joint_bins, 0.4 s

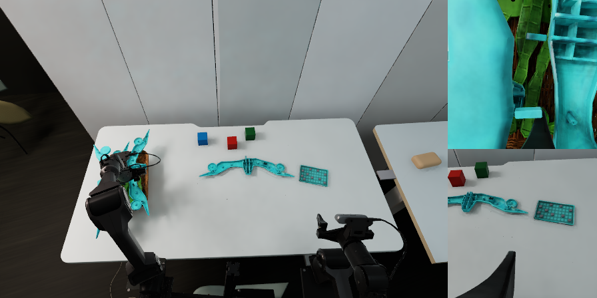R joints -4 -2 -28 -2 65 2, 107 -318 273, 84 -4 -53, -7 -100 -4, 100. L joints 21 109 -70 -6 42 12, 377 438 112, 19 4 -98, 20 -98 0, 51. Camera -147 49 1095, 56 -2 -83, -6 -100 -2

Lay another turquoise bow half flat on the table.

128 128 128 128 128 128 255 128 133 128 127 123 129 133
